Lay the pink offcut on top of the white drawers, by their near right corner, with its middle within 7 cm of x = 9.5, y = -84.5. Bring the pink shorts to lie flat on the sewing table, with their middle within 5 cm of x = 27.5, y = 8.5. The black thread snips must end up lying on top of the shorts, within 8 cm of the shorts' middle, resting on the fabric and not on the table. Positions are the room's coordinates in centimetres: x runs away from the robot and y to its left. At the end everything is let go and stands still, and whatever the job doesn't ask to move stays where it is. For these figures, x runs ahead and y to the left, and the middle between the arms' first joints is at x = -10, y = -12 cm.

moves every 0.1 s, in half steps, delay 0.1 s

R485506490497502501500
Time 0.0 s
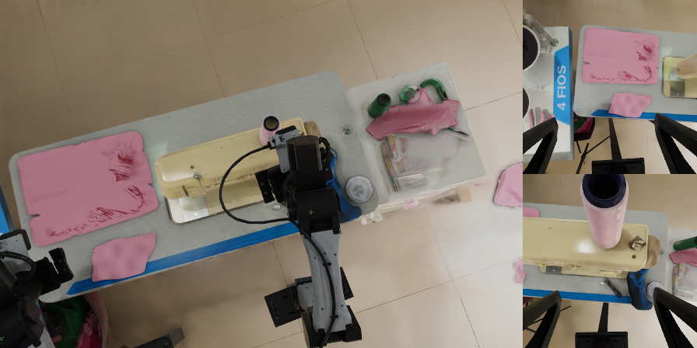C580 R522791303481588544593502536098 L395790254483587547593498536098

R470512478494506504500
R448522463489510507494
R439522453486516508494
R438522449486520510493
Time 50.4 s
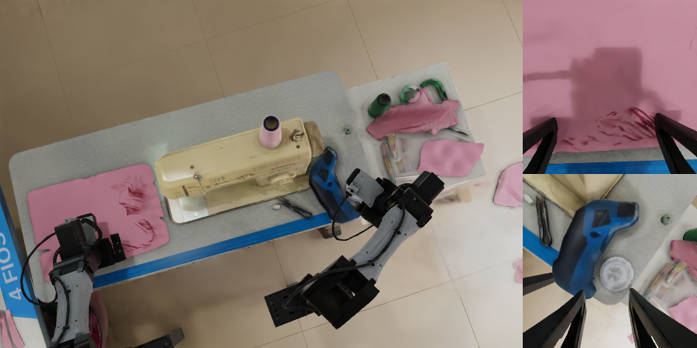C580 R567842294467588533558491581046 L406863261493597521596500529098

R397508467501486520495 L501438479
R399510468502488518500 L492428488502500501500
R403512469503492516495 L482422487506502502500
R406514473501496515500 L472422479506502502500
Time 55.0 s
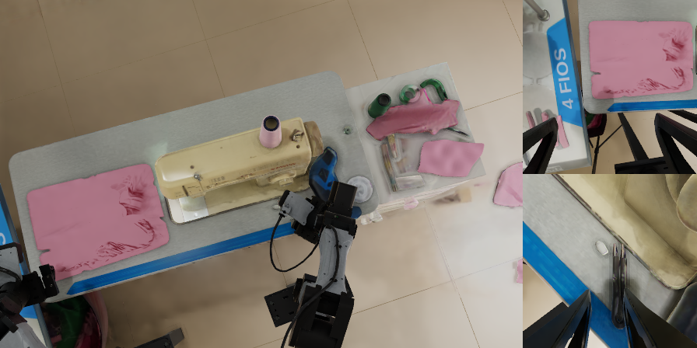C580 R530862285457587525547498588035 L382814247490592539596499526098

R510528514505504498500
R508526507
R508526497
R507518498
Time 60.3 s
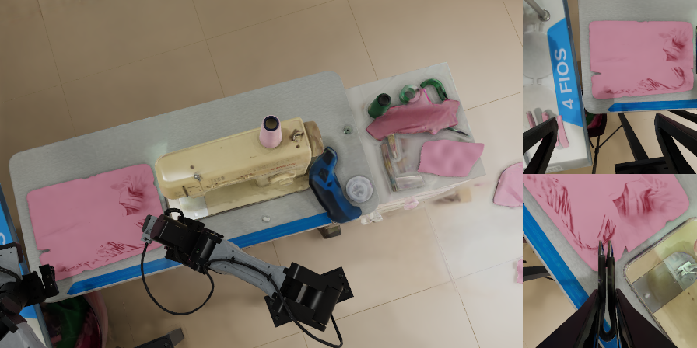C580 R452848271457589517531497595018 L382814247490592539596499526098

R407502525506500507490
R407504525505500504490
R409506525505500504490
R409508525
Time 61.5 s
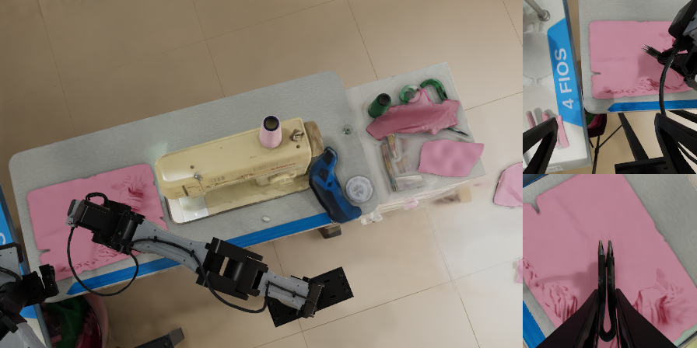C580 R408850281452586517527496596018 L382814247490592539596499526098

R461562513500498494490
R477564509500498494490
R492556503
R492544503
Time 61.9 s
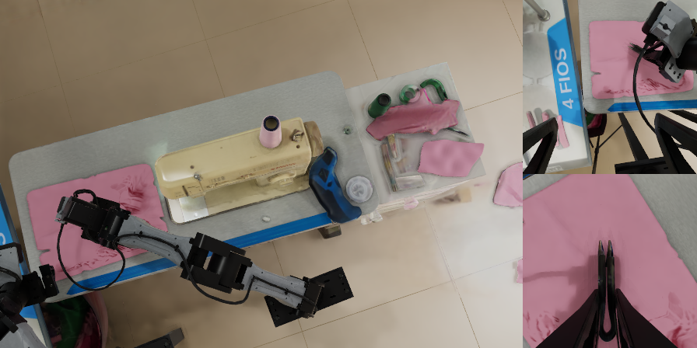C580 R402858283454588516527496596018 L382814247490592539596499526098

R492530505504500501524
R492524505504500501524
R494524504504500501521
R495526502
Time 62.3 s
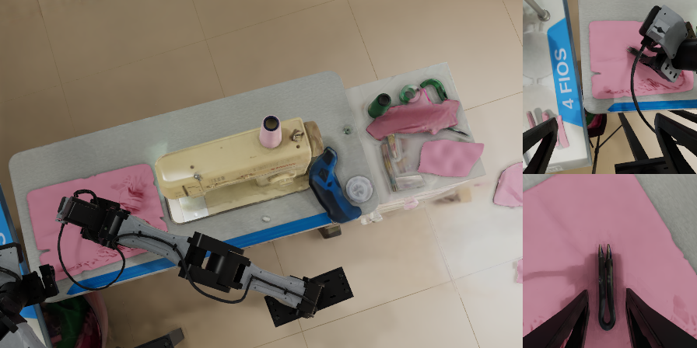C580 R402859283454587516527496596040 L382814247490592539596499526098

R497526501
R499526502
R502526501
R504506500501498496516
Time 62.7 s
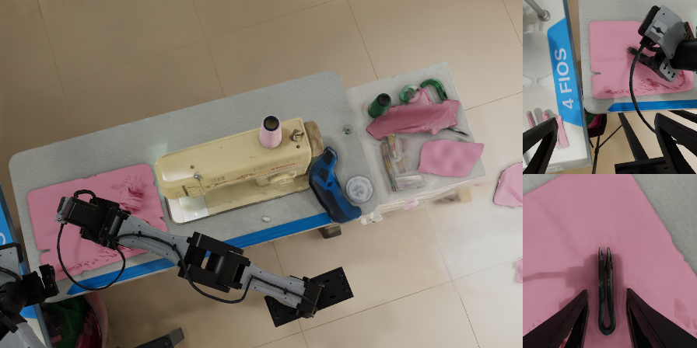C580 R401860283453587517527496596041 L382814247490592539596499526098

R509478499501498498516
R515448495500498500530
R523426491500500500522
R532406489501500503526
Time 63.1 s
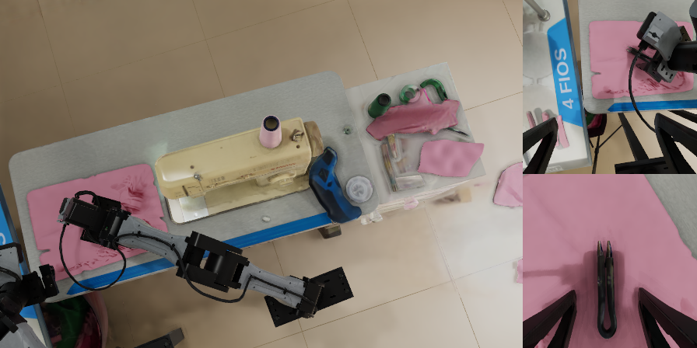C580 R403862283456589516527496596077 L382814247490592539596499526098

R537388486502500505515
R542382486504498506514
R544388485502498505506
R544408485
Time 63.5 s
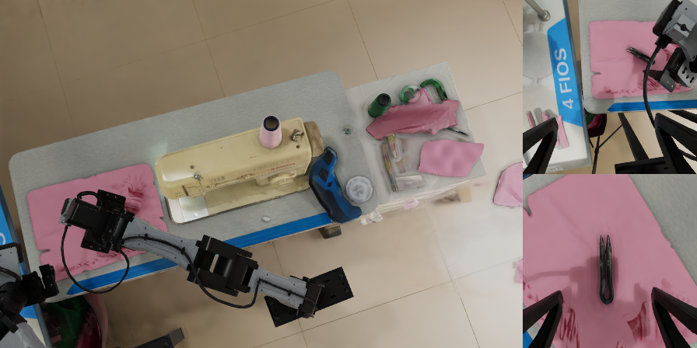C580 R407851281455588517527496596095 L382814247490592539596499526098

R544422485
R533440487
R523454491
R515462493
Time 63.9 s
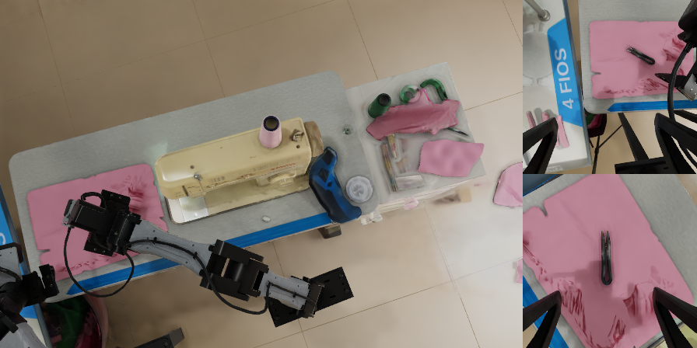C580 R411844280455588517527496596097 L382814247490592539596499526098

R513466494
R512464496
R510464495
R508466497
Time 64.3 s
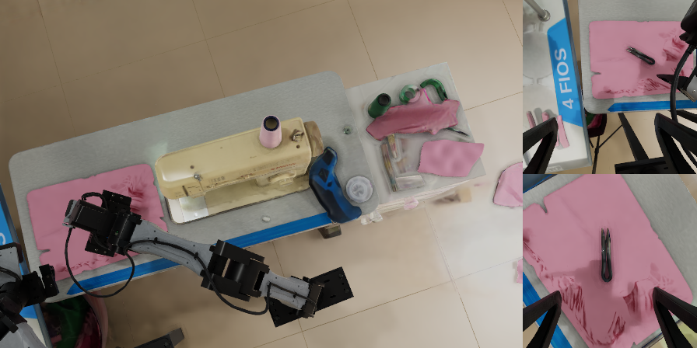C580 R412843279456588516527496596097 L382814247490592539596499526098

R503474499
R503488499
hold
R500506500
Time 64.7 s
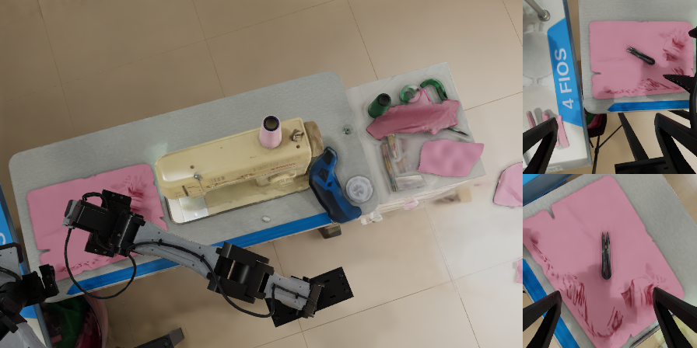C580 R413839279454587517527495596097 L382814247490592539596499526098

R499504502
R499504502
R499504502
R499504502
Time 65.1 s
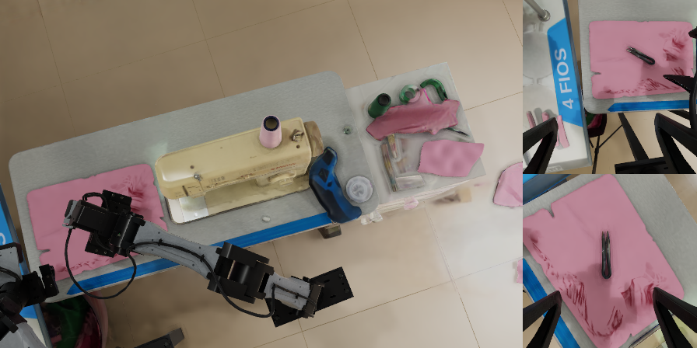C580 R413839279454587517527495596097 L382814247490592539596499526098

R499504502
R499504502
R499504502
R499504502
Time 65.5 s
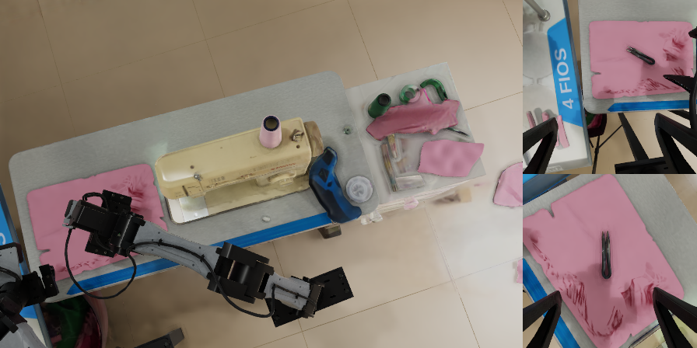C580 R413839279454587517527495596097 L382814247490592539596499526098

R499504502
R499504502
R499504502
R500504500
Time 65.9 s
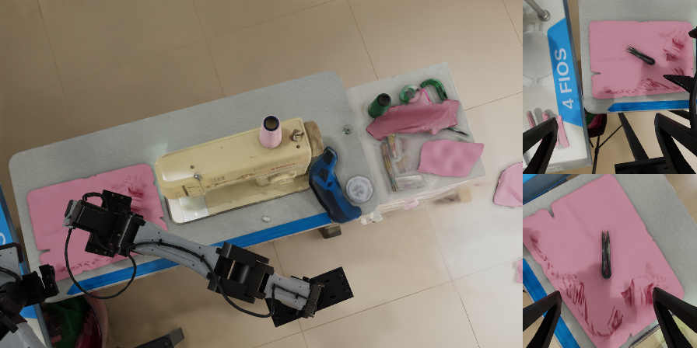C580 R413839279454587517527495596097 L382814247490592539596499526098

hold
hold
hold
hold
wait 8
done
